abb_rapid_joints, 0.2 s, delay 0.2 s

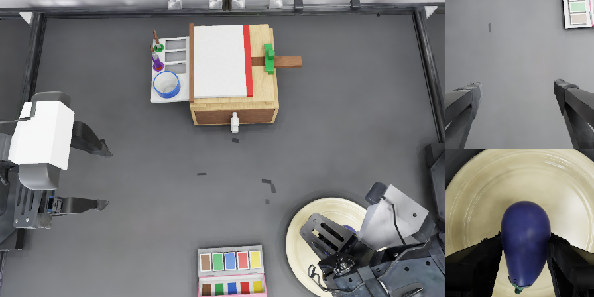R joints 24 14 26 -9 69 158, -88 -185 48, 27 -23 -93, -64 -76 0, 34. L joints -2 -35 47 1 43 -1, -4 176 205, 0 -58 -82, -100 1 0, 61. Camera -116 8 679, 30 1 -95, -1 -100 -1
T_ROB_R: MoveAbsJ [23.9,13.9,26.4,-9.5,69.2,158.4], vmax, fine, tool0;
T_ROB_R: g_MoveTo 33.9;
T_ROB_L: MoveAbsJ [-1.8,-34.7,46.6,0.6,43.1,-0.9], vmax, fine, tool0;
T_ROB_L: g_MoveTo 60.7;

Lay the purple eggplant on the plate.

T_ROB_R: MoveAbsJ [24.7,16.3,27.2,-9.6,65.9,159.2], vmax, fine, tool0;
T_ROB_R: g_MoveTo 29.1;
T_ROB_L: g_MoveTo 60.9;
